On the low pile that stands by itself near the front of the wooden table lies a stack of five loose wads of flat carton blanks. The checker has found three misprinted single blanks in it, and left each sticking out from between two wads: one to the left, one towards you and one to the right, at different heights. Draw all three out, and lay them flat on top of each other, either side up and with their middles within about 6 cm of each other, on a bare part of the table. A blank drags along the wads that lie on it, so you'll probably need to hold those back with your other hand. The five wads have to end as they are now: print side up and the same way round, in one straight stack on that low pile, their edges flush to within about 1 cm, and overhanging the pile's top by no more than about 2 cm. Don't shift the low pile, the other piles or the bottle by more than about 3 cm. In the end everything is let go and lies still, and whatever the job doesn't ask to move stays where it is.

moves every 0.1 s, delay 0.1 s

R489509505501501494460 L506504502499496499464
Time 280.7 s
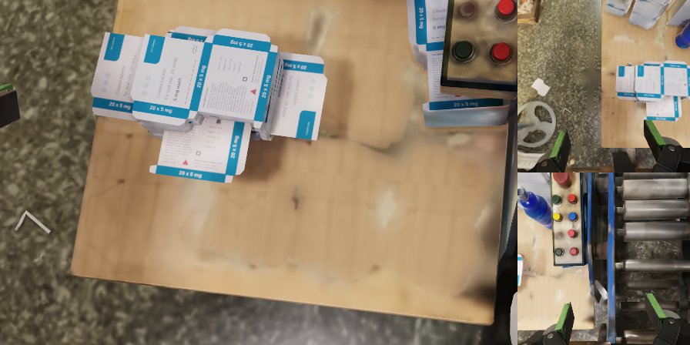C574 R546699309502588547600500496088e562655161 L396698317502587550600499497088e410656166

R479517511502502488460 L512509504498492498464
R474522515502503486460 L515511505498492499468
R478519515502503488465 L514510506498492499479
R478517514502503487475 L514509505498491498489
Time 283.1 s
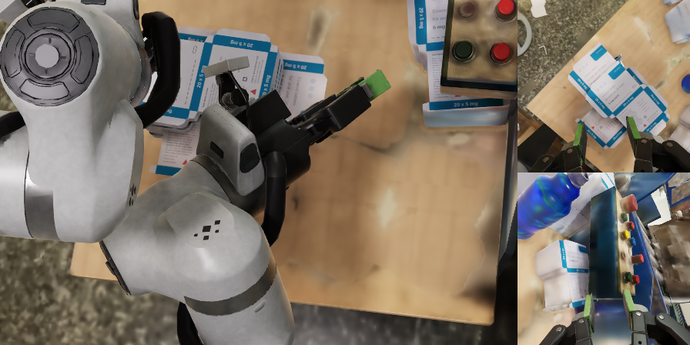C574 R493743329573529562546412487040e498664197 L432723326488596527572490568052e426639191

R494511482501484488500 L521514507496488497500
R495509481500484490500 L522514506497488497500
R496509481500484490500 L521514508497487498500
R495509481501484489500 L522514508496487498500
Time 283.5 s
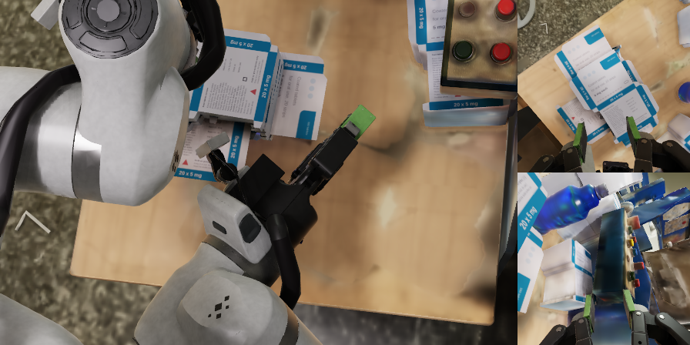C574 R489748321560516578531405496040e500670185 L441729329488597519558491581052e429635202

R495509481501484489500 L523514508496487497500
R495510480501483490500 L522514508496488497500
R492512485500483491500 L523516506497488497500
R490515489501483491500 L525517505496487497500
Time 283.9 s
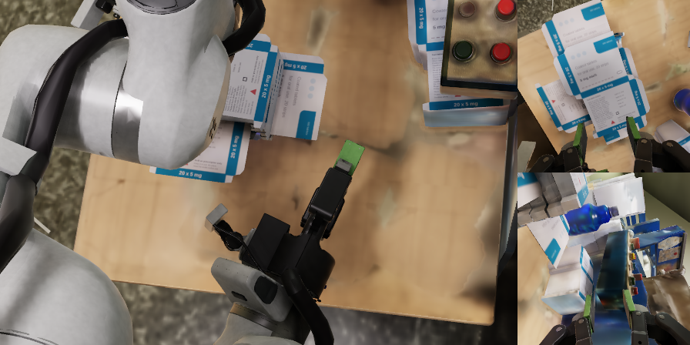C574 R485753311538507592514401502040e506676172 L452736331490599511539494592052e430632215

R485519501502484493500 L525518503496489498500
R484520507502485495500 L523517502497492498500
R485517510501488496500 L519514500498494498500
R488514508501491497500 L515510499499496498500
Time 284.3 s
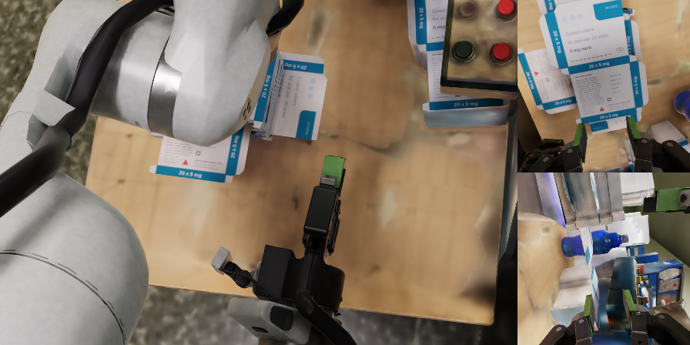C574 R479761313518503598504400502040e506687165 L461743331492600505526497597052e428631225

R489511506501493498500 L511508499498497499500
R491509505501494499500 L509507499
R493507504501495499500 L508506499499498499500
R494506503501496499500 L507505499
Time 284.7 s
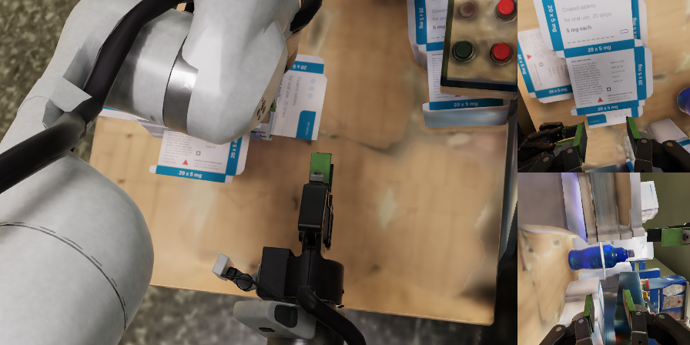C574 R475765314510501600502400501040e505696163 L465746330494600502522499597052e427631228

R495506503500496499500 L506505499
R495505503500496500500 L506505499499499500500
R495505503500497500500 L505505500
R495504503501497499500 L505504500499499499500
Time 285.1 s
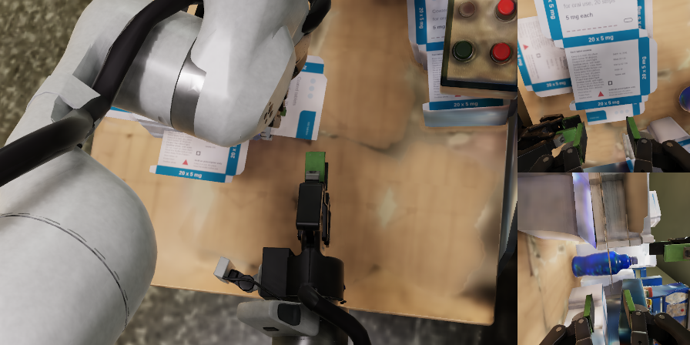C574 R474767315505501600501400501040e505700163 L467748330494600502521500598052e427631230

R497503502 L503502500
R500501502
hold
hold
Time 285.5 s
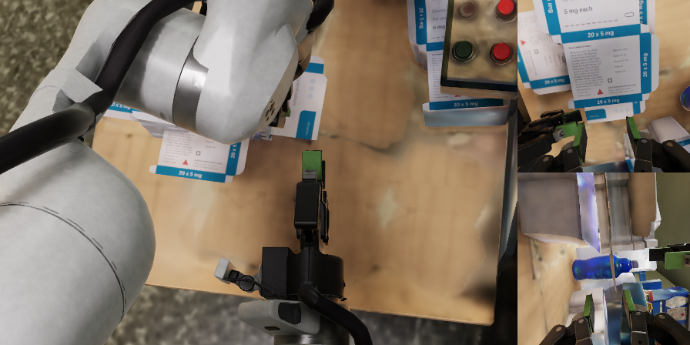C574 R473767316503500600500400500040e504703163 L468749330495600501521500598052e426631233

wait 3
R500496510500502500486 L500515503
R501491521500504500486 L499529506500499500500
R501493520500504500489 L499527506
R500498518499504500500 L499524507500499500500
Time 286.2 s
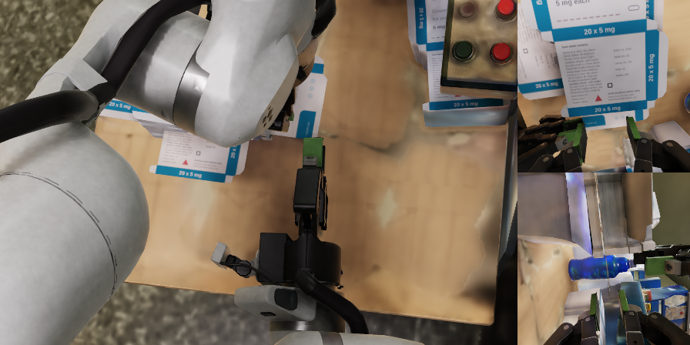C574 R473765321507500600501400500027e502703165 L468756331495600500520500598052e423631239

R499498517500504499500 L499526506
R500498515500503499500 L501525504501499500500
R498501514500503500500 L495512505
R496500510 L490498503
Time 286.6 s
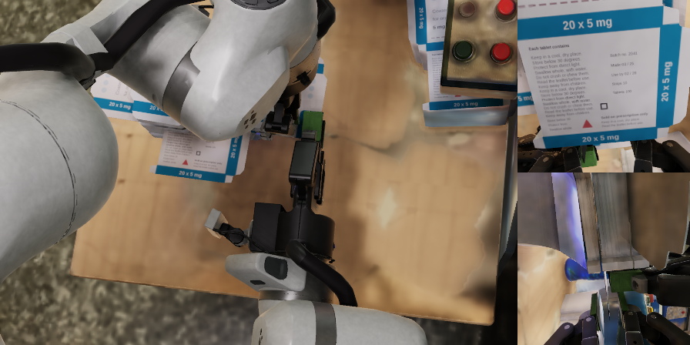C574 R474765328512501599500400501026e497702171 L468766333496600500518500598052e415633252

R497499506501501500474 L495496499
R500501503500501500474e497499505 L498500498
R500501500500501499476e499497502
R500500499500500499486
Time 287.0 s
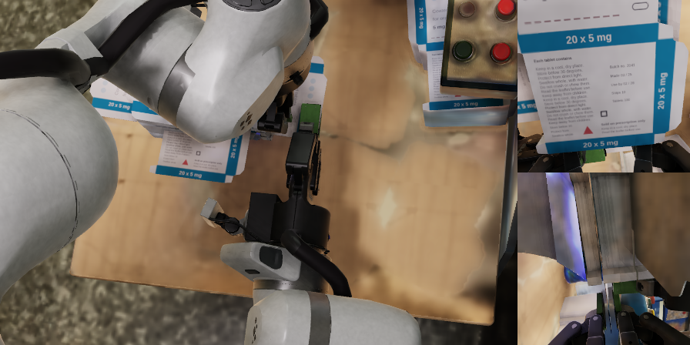C574 R473764330513501599500400501004e495703174 L466765333495600502518499598052e416632250

hold
hold
hold
hold
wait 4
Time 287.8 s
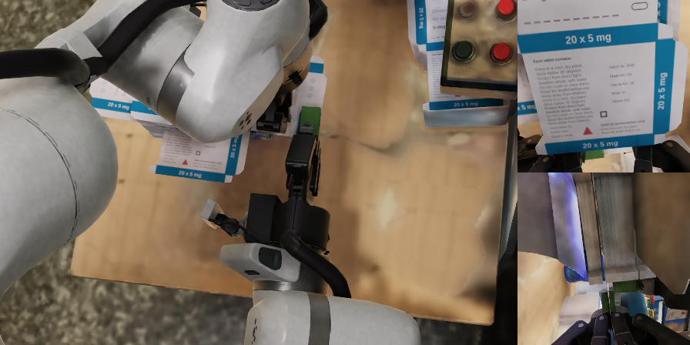C574 R473765330513501599500400501002e495703174 L466765333495600501518500598052e416632250

R507500499
R513500498
R528500495
R538500493
R528500495 L498501501
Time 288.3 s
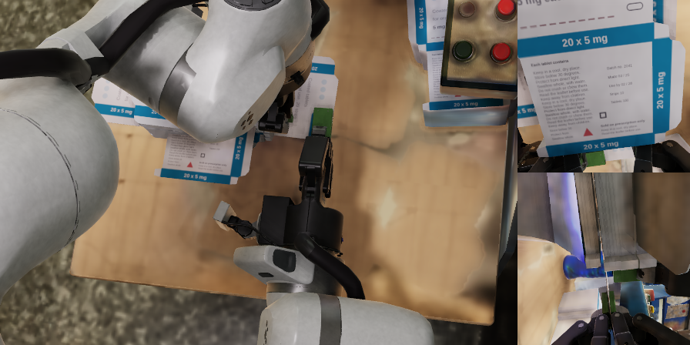C574 R481764329513501599500400501002e497704171 L467765333495600501518500598052e416632250

R526500495 L498501501
R529501496 L498501501
R531501496e506501494
R528500494e507501492
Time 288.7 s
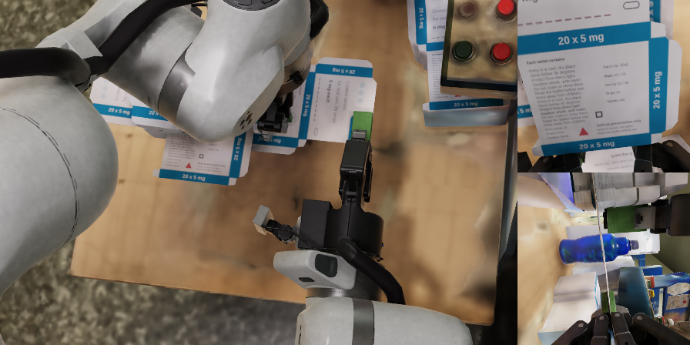C574 R492764327513501599500400501002e500707167 L466765333495600501518500598052e416632250

R528501495
R530501496 L503500500
R524500495 L505500499
R508500482498501501498 L506489499
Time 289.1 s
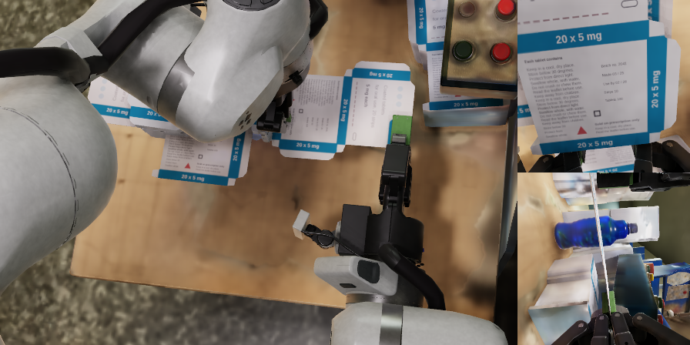C574 R501764325513501599500400501002e503707164 L466765333495600501518500598052e416632249

R499498470497501501498e516450490 L505479499
R492496460496502500498 L504471499
R498496473497502500498 L503481498
R498498476497502500498 L504483498
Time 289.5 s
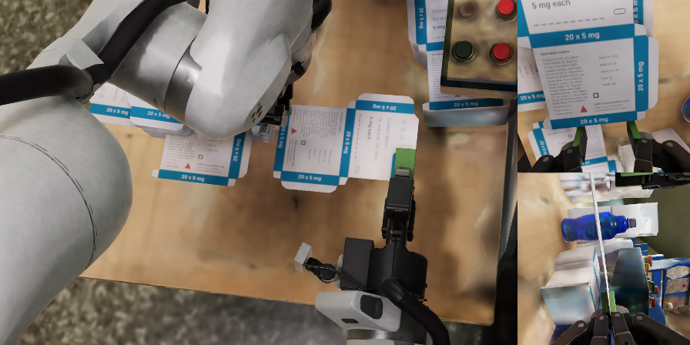C574 R501763312515506599502400506002e511690160 L467756333494600502518499598052e421631242

R496498472497501501498 L503481499
R495496461495502501498 L503473499
R498495471497501500498 L504480497
R500507478494503500498 L498479499496498497488
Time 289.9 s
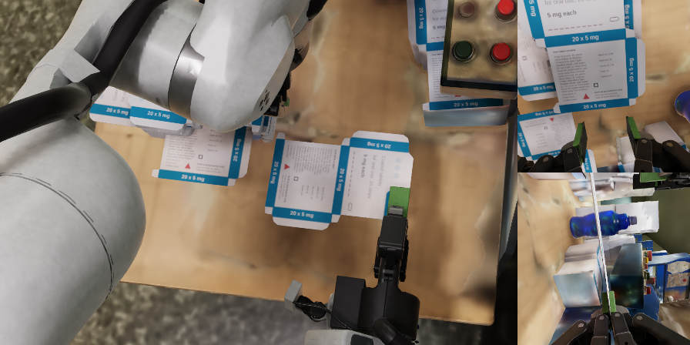C574 R499762302516510598503401510002e519677160 L468749333494600502518499598052e424631236

R498519477491505501498 L492473502493495494488
R497515480492504501498 L494476503494497495492
R500517494493504501498 L502491499
R503528505492504501498 L506503497
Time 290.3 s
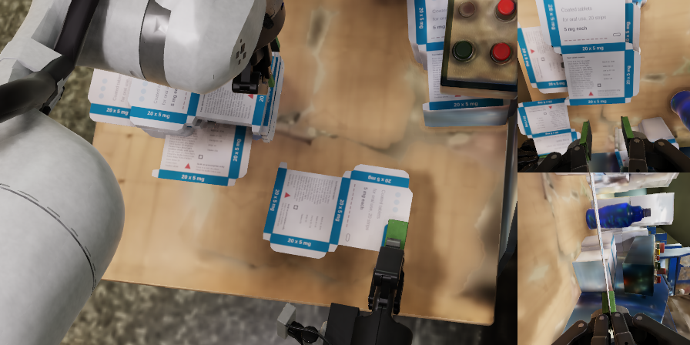C574 R498767294520521596506402520002e522667164 L464741334499600495514506599040e424630234

R502534507490505502498 L504501499
R498527505492504502498 L503499500
R499521502494503501498 L503499500
R500512500 L503500499
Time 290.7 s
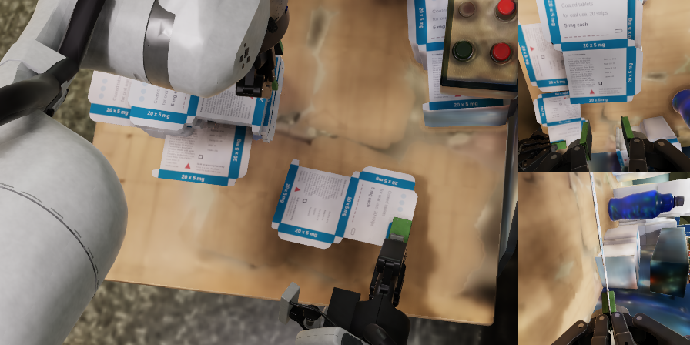C574 R499779297525533591510406531002e513668169 L465741334499600495514505599040e425630234

R499510500498501500498 L502500499
R499511500497501501498
R500512501496502501498
R499510502497502500498
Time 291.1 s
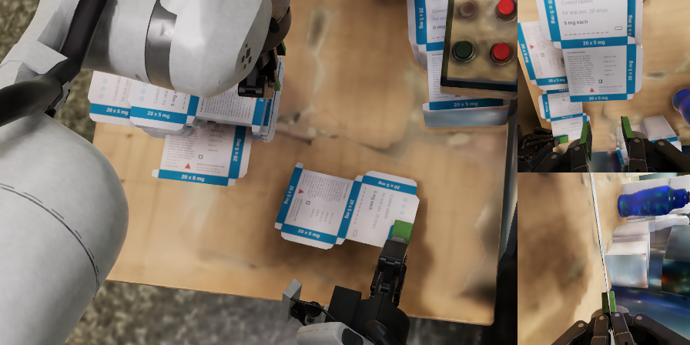C574 R499784297526537589512407535002e510670172 L466741333500600495514505599040e425630234

R498509501
R499509500498501500498
R500508500497501501498
R499508501497501501498
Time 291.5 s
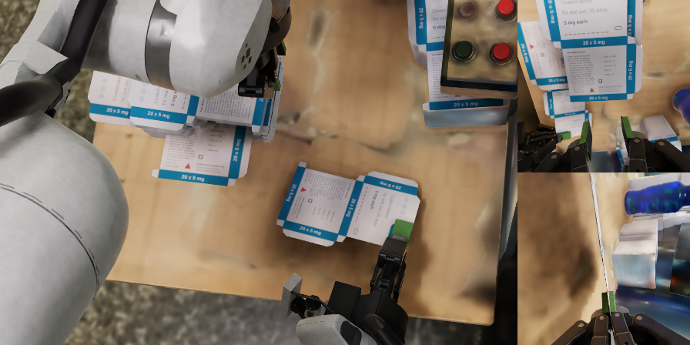C574 R500787297527540587512408538002e507671174 L466741333500600495514505599040e425630234

R498504500
R498502500
hold
hold
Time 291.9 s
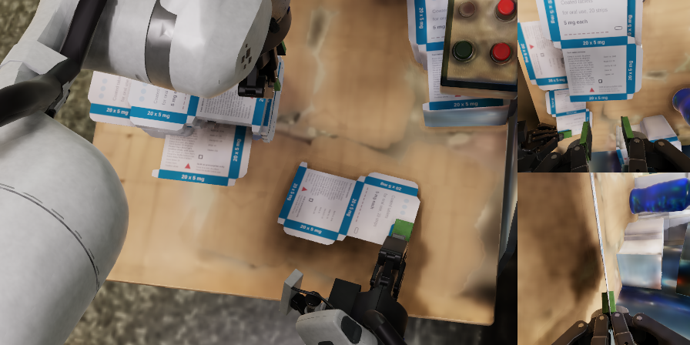C574 R499788298527541587513409539002e506671175 L466741333500600495514505599040e425630233

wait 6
R500500499500500500528 L487501493497497497500
R500500499500500500528 L474501486494494494500
R500499499500500500526 L465500483493493493500
R500499499500500500516 L480499489496496496500
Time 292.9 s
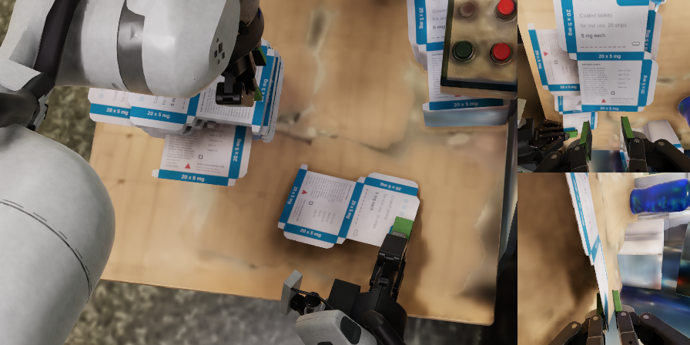C574 R499788298527541587513409539018e506671175 L458742330506599489508510599040e425630231

R499499496500500500507 L482500488495496496500
R498500493 L476501484493494495500
R498500490 L466501482492493493500
R499500494 L479500489496496496500
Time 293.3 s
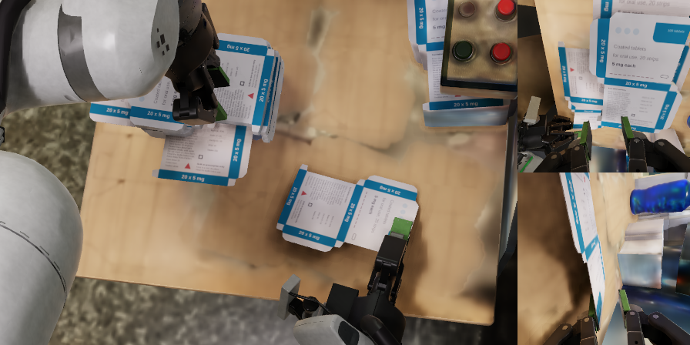C574 R498788295527541587513409539030e508669175 L446742324515597480500520598040e425630227

R496499484 L482500489495495495500
R492500472 L477501485492493493500
R491498468 L472502485492493493500
R493489482495504504522 L476503488491492492500
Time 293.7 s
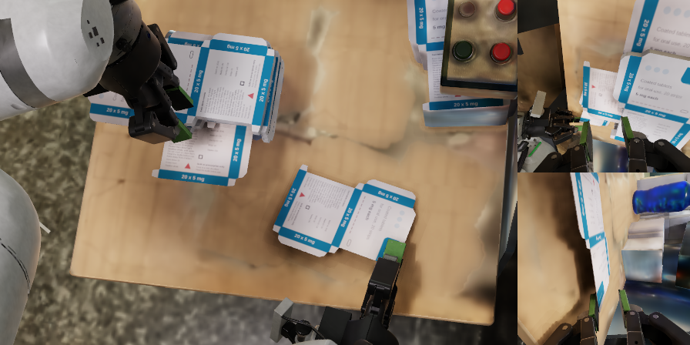C574 R495788286527541587513409539030e513662177 L436743319525593474493529595040e423630228

R495482495489508509522 L481503486489490491500
R496475500485509510520 L477505487488488489500
R497475500486507509510 L481506490489488490500
R496475500488506510500 L489506492489488490500
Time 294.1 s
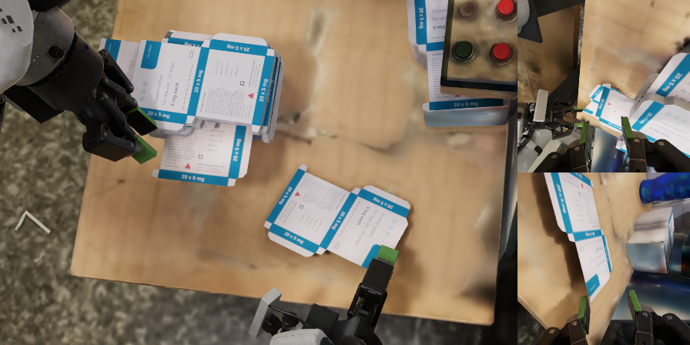C574 R493779285530560575531420552052e523646190 L428745313543583465482545587040e417629234

R496475500488507510500 L491505493489488490500
R497476500487507510500 L492506495489488490500
R496476500487507510500 L494506496489488490500
R494475501488507510500 L495507496489488490500
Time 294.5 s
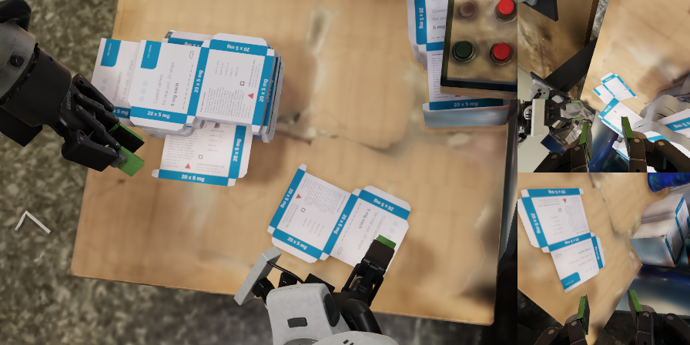C574 R491771285527574562546434559052e537634203 L425747311559572463475559577040e410630241

R492474501487508511500 L495507496489488490500
R489475505487509511500 L496507496489488490500
R488478506488509510500 L496506497489488490500
R482479510488509509500 L494507496488488490500
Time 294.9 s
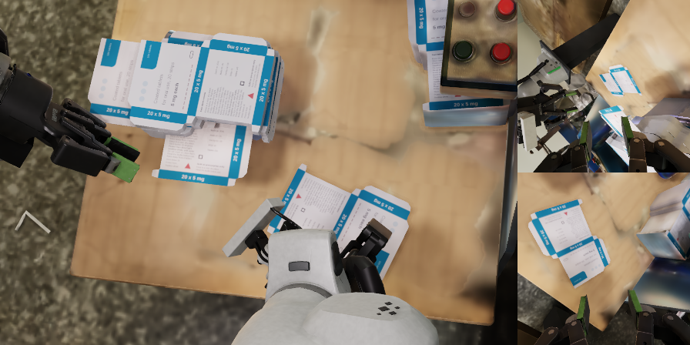C574 R487761287521587544563453562052e548632204 L423750309575557465472574561040e400632248

R478480511488510509500 L494507496488488490500
R474483515489511508500 L495506497490489490500
R473486517491510507500 L496505498491490491500
R478490513494507505500 L498504498493493494500
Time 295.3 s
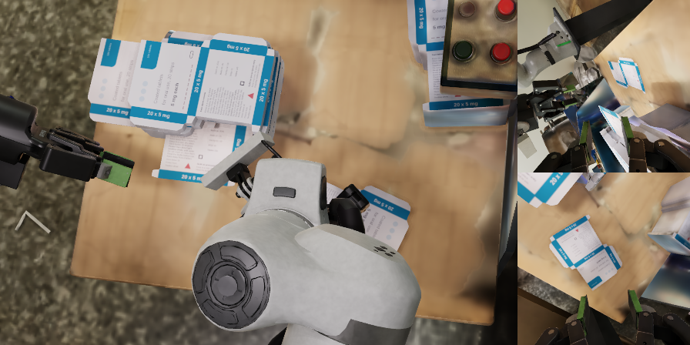C574 R477753293514596525578474556052e548630213 L421753308588538473475587542040e390636254

R478493514496508503500 L500504499493494494500
R475493517496509503500 L503503500492493494500
R469493521495509503500 L502505500492493492500
R470494523495509504500 L503505500492493492500
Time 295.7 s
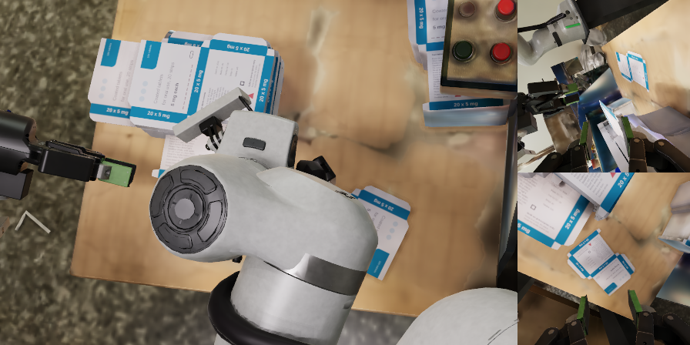C574 R469751299512598518585481549052e546630224 L422754308593529478478592531040e385638257

R470494520497510503500 L505504502492493492500
R470493520497510503500 L507503503492493493500
R470495520496510503500 L507503502491493493500
R471496520495509504500 L507503501492493493500
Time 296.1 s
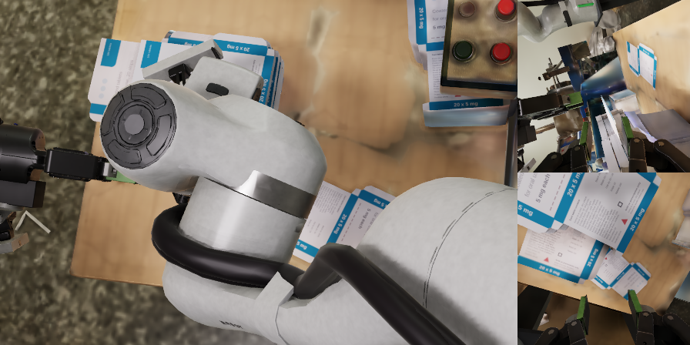C574 R455748309508599509593490535052e543634243 L424755309598516487487598517040e379642261

R474497517496508503500 L506504501493494493500
R482497511498506502500 L504503501495497495500
R485498508499505502500 L503502502496497496500
R487498507499505502500 L502501502495497496500
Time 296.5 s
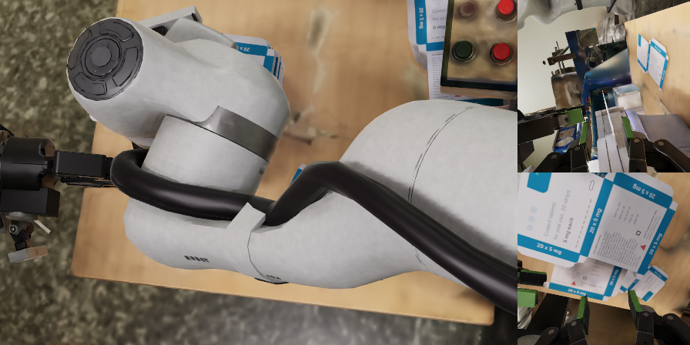C574 R447748314504600504596495526052e540639254 L426757310599508493493599509040e376645264

R487499509498504502500 L503502500495497496500
R489500507498504502500 L502502500497498497500
R491499506499503502500e494504503 L502501500497498498500
R492499504499503501500e494502500 L501501500497498498500
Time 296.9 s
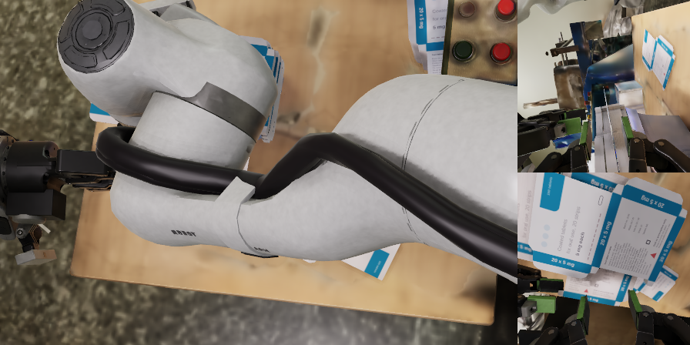C574 R443748317502600501598498521052e539641258 L427757311600504497497600504040e374647265

R492499503 L501501499498499498500
R493499505499502501500 L501502500498499498500
R493499505499503502500 L502501500497499497500
R495499504 L501501500498499498500
